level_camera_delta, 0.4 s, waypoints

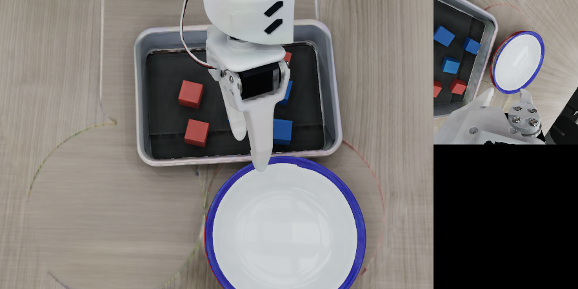R 26 526 137, 5 81 -59, 40 -55 -73, 33. Camera 628, 0 97 24, 100 0 0

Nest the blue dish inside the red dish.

done
